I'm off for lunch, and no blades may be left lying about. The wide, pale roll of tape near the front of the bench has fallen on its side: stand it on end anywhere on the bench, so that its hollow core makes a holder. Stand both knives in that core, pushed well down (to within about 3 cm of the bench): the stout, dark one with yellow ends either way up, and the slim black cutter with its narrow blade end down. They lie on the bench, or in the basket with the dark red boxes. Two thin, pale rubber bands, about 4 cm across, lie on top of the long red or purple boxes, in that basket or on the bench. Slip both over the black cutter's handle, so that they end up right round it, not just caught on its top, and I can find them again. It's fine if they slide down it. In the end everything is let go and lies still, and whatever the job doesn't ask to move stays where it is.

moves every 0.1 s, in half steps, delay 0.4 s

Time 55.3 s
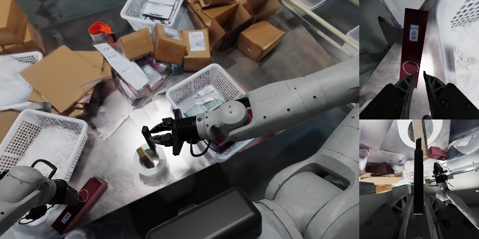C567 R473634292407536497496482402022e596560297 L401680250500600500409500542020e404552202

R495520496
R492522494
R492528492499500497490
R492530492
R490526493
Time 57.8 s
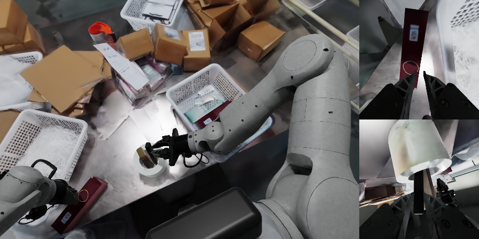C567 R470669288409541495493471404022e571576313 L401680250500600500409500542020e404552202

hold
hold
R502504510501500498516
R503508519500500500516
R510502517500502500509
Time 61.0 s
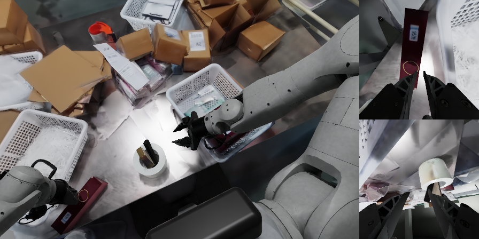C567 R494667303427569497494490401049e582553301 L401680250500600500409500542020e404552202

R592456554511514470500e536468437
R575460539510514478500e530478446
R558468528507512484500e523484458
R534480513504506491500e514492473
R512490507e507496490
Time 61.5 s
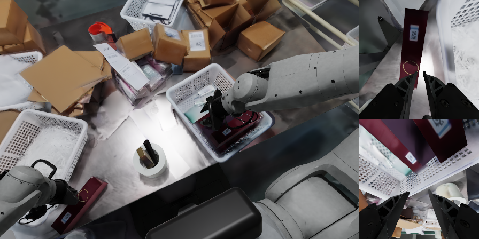C567 R522660321457590512486506401049e591539285 L401680250500600500409500542020e404552202

hold
hold
hold
hold
R522508501496504494500e504502500
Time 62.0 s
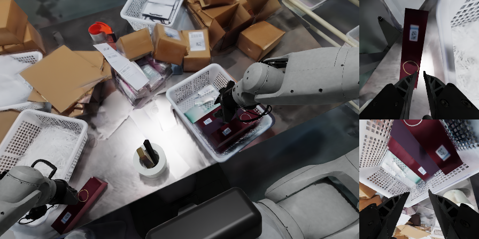C567 R532655325468593518480512403049e596536277 L401680250500600500409500542020e404552202

R574528495488516482500e513510499
R628544486479528469500e524518500
R653548471473532462500e529522499
R641540463473530466500e527522499
R594524469481522479500e518516499
R540510489493510490500e506506501
R506502501
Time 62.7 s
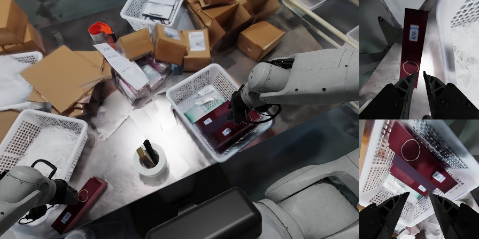C567 R547660323482598512471507404049e598538277 L401680250500600500409500542020e404552202

hold
hold
hold
L500504496500484500500
L501508494500468500500
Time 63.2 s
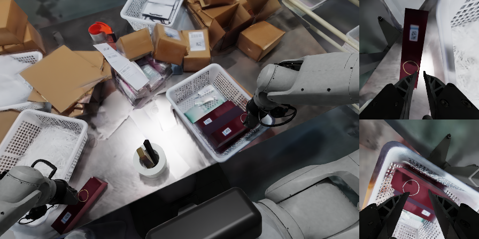C567 R567665318500600500458500409049e602541277 L401680250500600500409500542020e404552201

L503510493500462500500
L504510495500462500500
L504510495501462498500
L504508495501460498500e497506497
L502508495501460498500e501498503
L499510488500462500500
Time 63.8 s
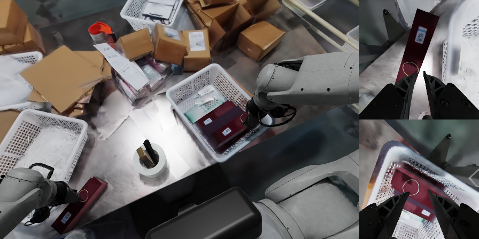C567 R567666318500600500458500409049e601541277 L401682249499600500402499521020e403555199

L499512488500462500500
L503510493500462500500
L502508495500468500500
L505510493500476500500
L502510495500488500500
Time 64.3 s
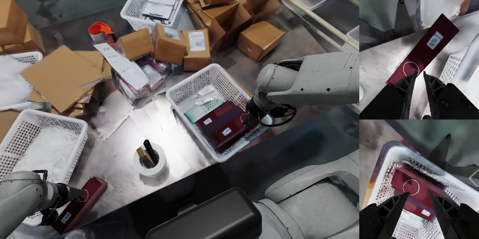C567 R567666318500600500458500409049e601541277 L401684247500600500401500484020e402558196

L503510497
L501508498
L500506500
L500504500500500500480
L500504500501500498480
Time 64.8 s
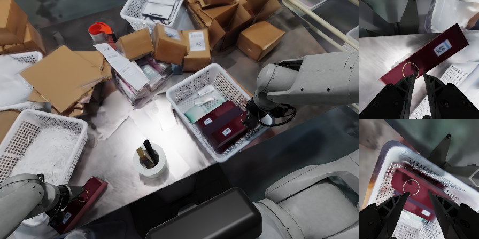C567 R567666318500600500458500409049e601541277 L401686246499600500407500464020e401560195

L501504498499498497492
hold
hold
hold
L501490498
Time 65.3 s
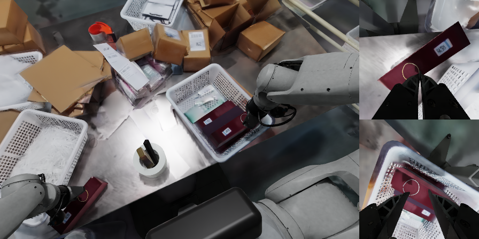C567 R567666318500600500458500409049e601541277 L401687246500600500407500464001e401560195

L501478498
L500470500
L499468502
L499478502
L499490502
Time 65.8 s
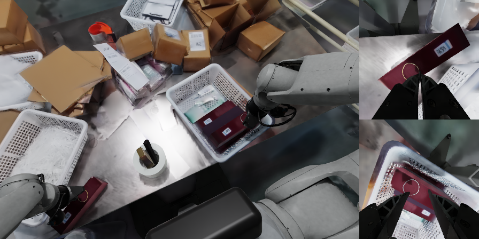C567 R567666318500600500458500409049e601541277 L401687246500600500407500464001e401560195

hold
hold
hold
hold
hold
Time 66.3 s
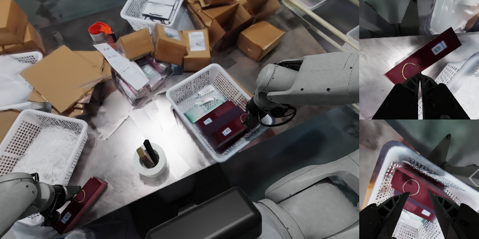C567 R567666318500600500458500409049e601541277 L401681246500600500407500464001e403556194

hold
L500498504e501498503
L497490516501498503499e503492512
L494478534500496504499e504486526
L494468554500494504499e506482542
L505464574499494502499e508480556
L523462587501494498499e511480570
L548464600500496496499e514484578
L574466605500500491499e517490586
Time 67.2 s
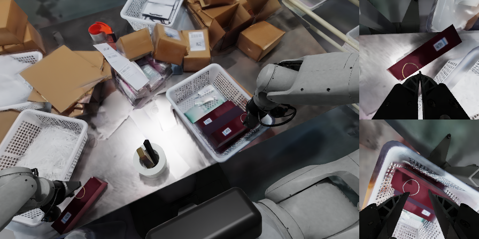C567 R567666318500600500458500409049e601541277 L401678251500600500408500461001e404554198

L606470608500502485499e520496589
L628474597497504481499e522504588
L645478588495506476499e523512587
L654480572496506474499e524518580
L649482554496508474499e522520569
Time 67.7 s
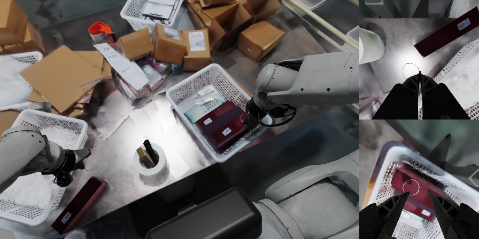C567 R567666318500600500458500409049e601541277 L414668275506600501410505456001e407550215

L633482541495508476499e521520557
L602486525495506482499e516518544
L562492514496504489499e510512526
L524498506e504506511
hold
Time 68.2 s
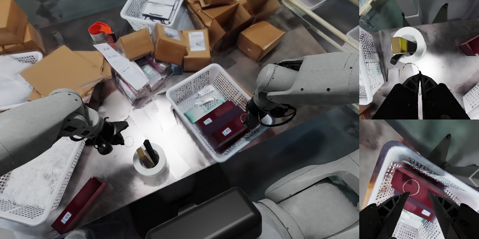C567 R567666318500600500458500409049e601541277 L451661294527596497412524459001e412552234

hold
hold
hold
L500512496
L501522492498498499499
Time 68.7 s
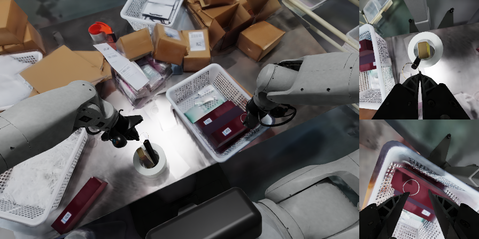C567 R567666318500600500458500409049e601541277 L462659296534594494413529461001e414554239

L503528488
L500526489
L501524487
L504526486
L506528485
L507528484
L504522486
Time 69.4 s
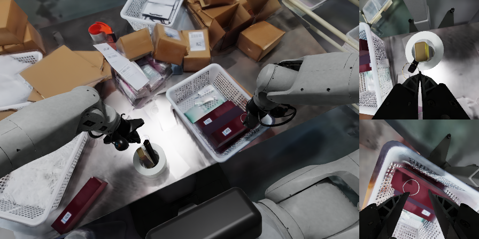C567 R567666318500600500458500409049e601541277 L462664295534594493413529460001e414557240

L501512492499498497514
L499504497499498497509
L498502499500500500505
hold
hold
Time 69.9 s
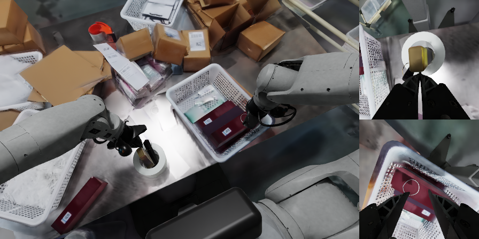C567 R567666318500600500458500409049e601541277 L463670292534594493413529460003e413559241

hold
hold
L493490501
L488478503
L484472506
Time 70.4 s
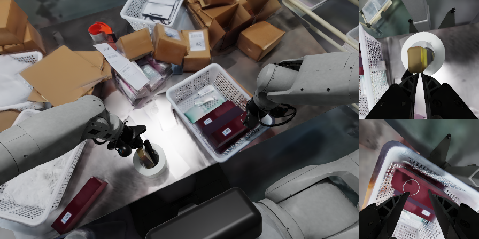C567 R567666318500600500458500409049e601541277 L463670291535593493413529460010e412560240

L483472508
L489482506
L491480505
L490474502
L489468504
L489468504
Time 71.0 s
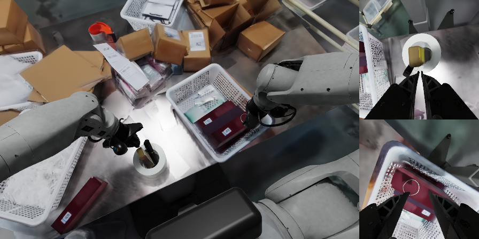C567 R567666318500600500458500409049e601541277 L461665292535593493413529460010e412557238

L492476503
L491478500500498500540
L492474499500500500540
L491470500502500501540
L492468499500500500539e494494480
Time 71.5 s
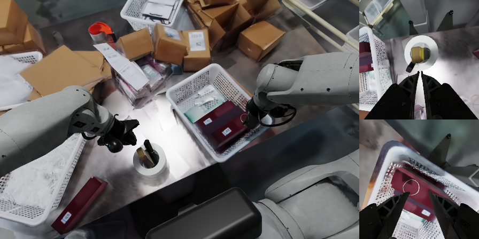C567 R567666318500600500458500409049e601541277 L459659292535593493413529460010e412554236

L493468497500500500527e494496480
L493468501503500499511
L494474499
L497486501
L500494500
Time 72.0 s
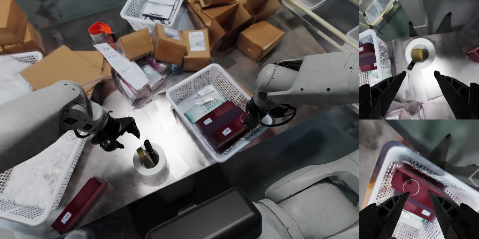C567 R567666318500600500458500409049e601541277 L457653292534594493413529459075e412552232

hold
hold
hold
hold
L461500509500484500500e493500486
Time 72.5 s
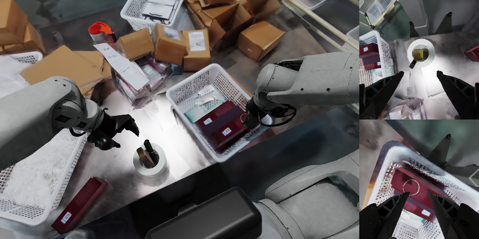C567 R567666318500600500458500409049e601541277 L456649292535594494413529460081e411551229

L375498522500450500500e480502456
L305498521500422500500e471504431
L328498508502434501500e476506439
L417498501502470501500e489504469
L481496503500492500500
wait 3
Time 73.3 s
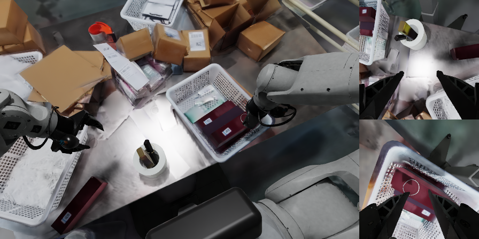C567 R567666318500600500458500409049e601541277 L427649294535593507436529429081e407551220

hold
R500510500500500500469
R498520499500500500469
R498522499498500499482
R498520499
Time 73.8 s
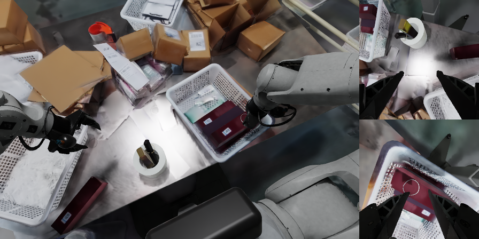C567 R567666318500600500458500409049e602541277 L425649294535593508439529427081e407551219

R498518499
R499514497
R498508499
R499508502
R500506500
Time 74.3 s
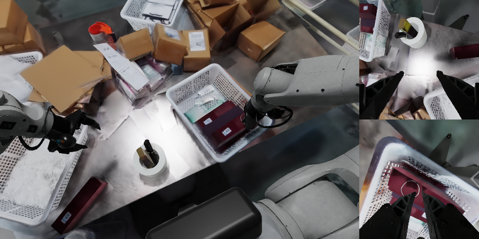C567 R566670318500600500458500409019e602544280 L425649295535593508439529426081e407551219

R500506500e494496504
R500504500499500502480e492496503
R500504500500498500480
R503504497500500500492
R504504495
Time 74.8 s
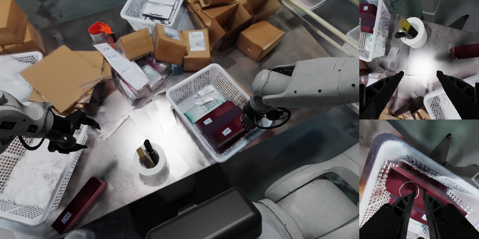C567 R566672318500600500458500409019e602545281 L425649295535593508439529426081e407551219

R504504495
R504504495
R504492495
R504480495
R502472496
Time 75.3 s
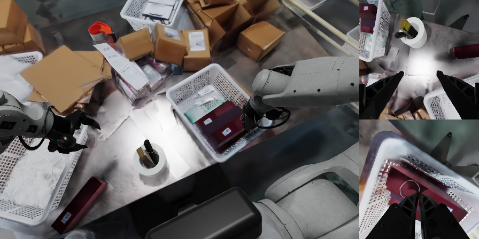C567 R566672318500600500458500409002e601544282 L425649295535593508439529426081e407551219

R500468500
R501480498
R501492498
hold
hold
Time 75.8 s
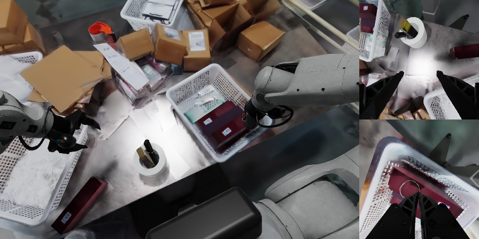C567 R566669318500600500458500409002e601542280 L425649295535593508439529426081e407551219

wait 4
R498498505500498500498e497498503
R487492520502490501498e487494510
R471484542506482501498e472490518
R451478557510472502498e460488526
R429474563509462504498e448488534
R405474561505454502498e435490544
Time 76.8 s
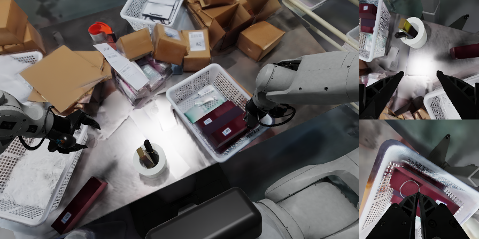C567 R566666318500600500459499409002e599540279 L425649295535593508439529426081e407551219

R381478553503446503498e423496551
R355484532499438506498e416504553
R338490505493432506498e411514555
R326498478489428506498e406524555
R322504453485428509498e403532551
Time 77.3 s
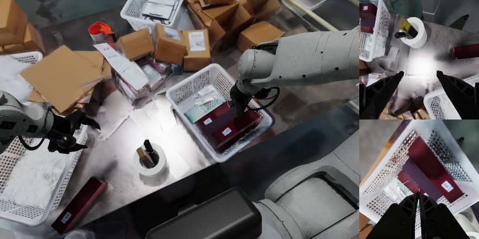C567 R552660330497600504485504401002e589537285 L425649295535593508439529426081e407551219

R328508424481428509498e406540546
R342508407479430508498e411548539
R357506398478436510498e418552534
R377502398480442511498e427552527
R398500403481450509498e437550520
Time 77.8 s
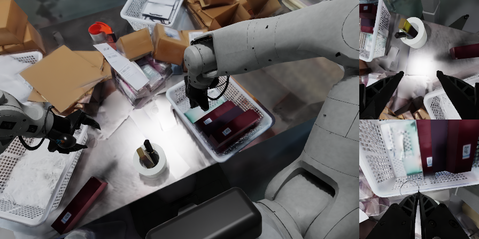C567 R507658327492599491550496413002e564542299 L425649295535593508439529426081e407551219

R421498417483460508498e448544514
R442496438488472508498e464534508
R466496463493484506498e481520505
R484498486497494503498e492510503
R495500498
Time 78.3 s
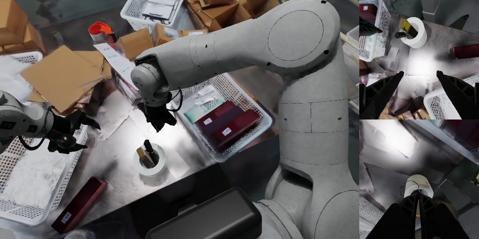C567 R479659304495596471585489449002e546553306 L425649295535593508439529426081e407551219

hold
hold
hold
R502510496
R506520492
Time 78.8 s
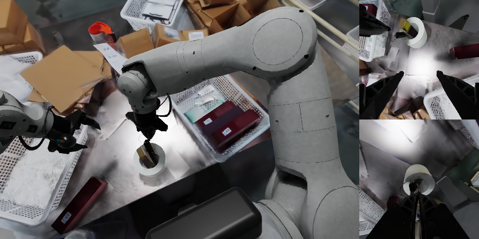C567 R471658295497594465592489461002e541557307 L425649295535593508439529426081e407551219

R511526485
R509520489
R508520491
R508524491
R510528487
R507520490
R504510495500500500514
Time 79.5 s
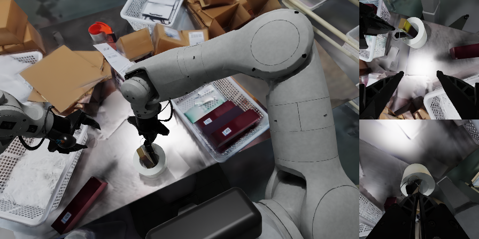C567 R472662293496594465592490462002e541559307 L425649295535593508439529426081e407551219

R503504499500500500508
hold
hold
hold
hold
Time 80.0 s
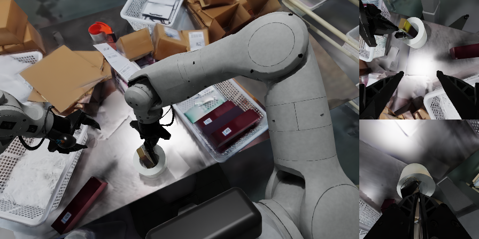C567 R473666291496593465592490462005e541560308 L425649295535593508439529426081e407551219

hold
R503488503
R506478507
R502470510
R501468507
R500474504
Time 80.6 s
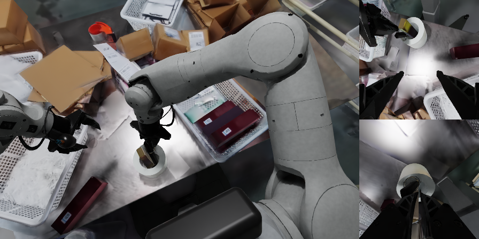C567 R474666291496593465592489462010e542560308 L425649295535593508439529426081e407551219

R501474503
R502470501
R502466501
R500468500
R503468499499498502540
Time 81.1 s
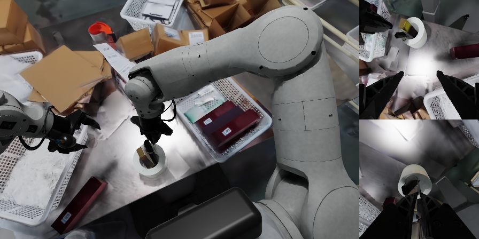C567 R475660293496594465592489461010e544557307 L425649295535593508439529426081e407551219

R503468497500500500540
R503468497502500501540
R503468497502500501539
R505468498499500502526
R503468497499500502511
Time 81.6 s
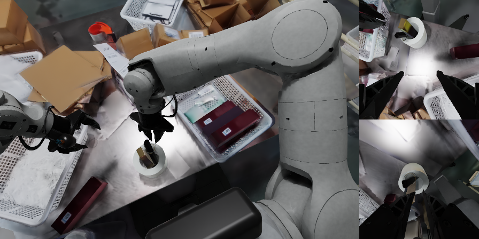C567 R476653293496593464592489462033e547554306 L425649295535593508439529426081e407551219

R503468497
R501474498
R500486500
R498494499
hold
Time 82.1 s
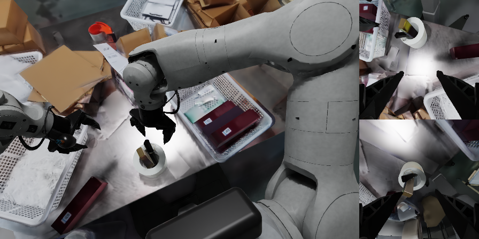C567 R478646292496593464592489462081e550550305 L425649295535593508439529426081e407551219

hold
hold
hold
hold
hold
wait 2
